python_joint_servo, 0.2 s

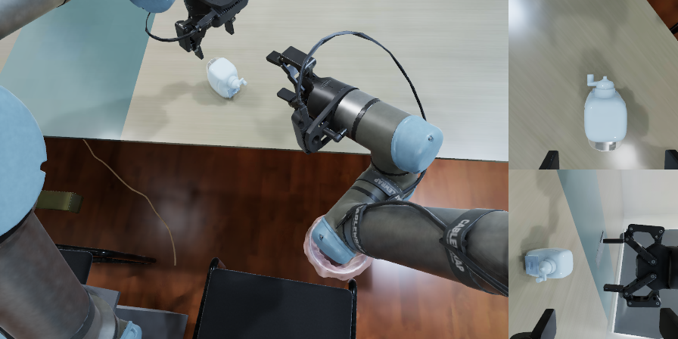R joints -34 -124 -117 45 88 -90, 514 85 204, 55 79 -26, 15 21 96, 88. L joints -96 -112 -89 -67 91 119, 613 234 161, 0 0 -100, -82 57 0, 87. Camera 76 0 765, 38 14 -91, 18 -98 -8
right.servo_j([-0.588, -2.169, -2.039, 0.784, 1.533, -1.568])
right.gripper.move(0.088)
left.servo_j([-1.672, -1.959, -1.556, -1.176, 1.587, 2.071])
left.gripper.move(0.087)

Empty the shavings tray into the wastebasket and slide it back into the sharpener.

finish()
